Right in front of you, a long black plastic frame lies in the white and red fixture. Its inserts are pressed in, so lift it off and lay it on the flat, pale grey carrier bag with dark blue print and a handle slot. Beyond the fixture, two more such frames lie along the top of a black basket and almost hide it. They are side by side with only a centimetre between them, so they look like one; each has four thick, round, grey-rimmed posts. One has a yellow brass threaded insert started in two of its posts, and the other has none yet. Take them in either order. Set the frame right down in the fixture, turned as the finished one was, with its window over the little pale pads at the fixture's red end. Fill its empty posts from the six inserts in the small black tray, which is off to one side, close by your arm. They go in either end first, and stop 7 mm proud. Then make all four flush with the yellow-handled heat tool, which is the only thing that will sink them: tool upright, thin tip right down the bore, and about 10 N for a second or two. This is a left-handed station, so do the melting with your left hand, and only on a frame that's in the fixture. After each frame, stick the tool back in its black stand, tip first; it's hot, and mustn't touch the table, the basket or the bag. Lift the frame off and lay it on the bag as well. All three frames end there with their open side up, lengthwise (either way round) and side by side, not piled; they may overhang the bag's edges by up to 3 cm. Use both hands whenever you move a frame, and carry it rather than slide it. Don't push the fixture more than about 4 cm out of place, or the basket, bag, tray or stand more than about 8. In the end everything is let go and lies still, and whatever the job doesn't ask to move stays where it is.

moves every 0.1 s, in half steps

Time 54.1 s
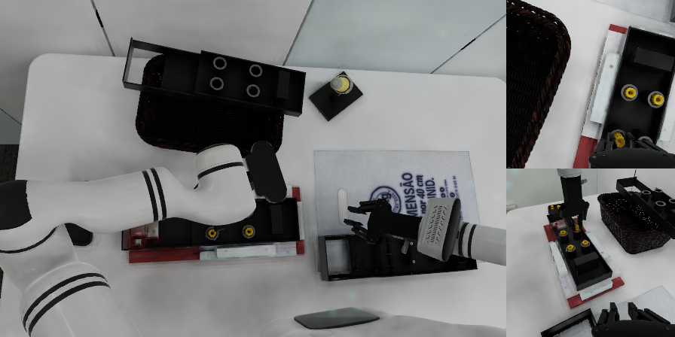C575 R579690270434571525535500594015e668615211 L511698271500600500531500405015e463603256

L500510500
L501508502
L501504502
hold
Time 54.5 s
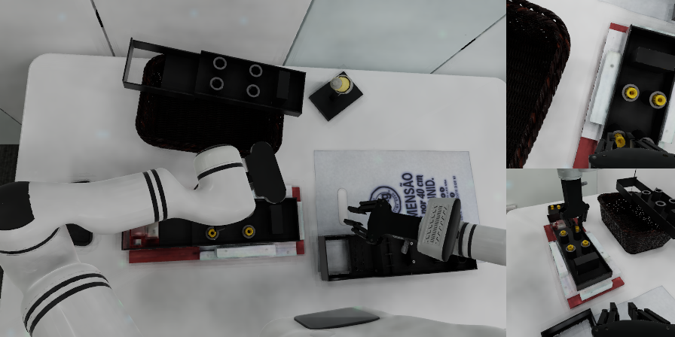C575 R579690270434571525535500594015e668615211 L511699271500600500531500405015e463604256

hold
hold
L500502500500500500514
L500502500500498500507
L500500500500498500505
